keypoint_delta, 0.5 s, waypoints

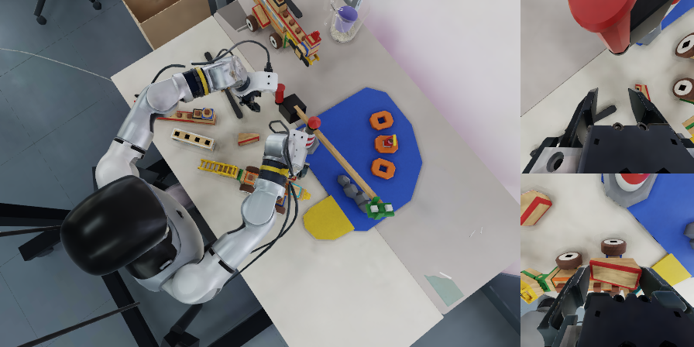R 69 811 159, 1 100 -1, 95 -1 -32, 63. L -4 804 359, 40 91 -7, -5 -5 -100, 43. Camera 900, 0 98 19, 100 0 0

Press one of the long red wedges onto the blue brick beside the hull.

R493503500533500490470500512 L499497503502502502500500511
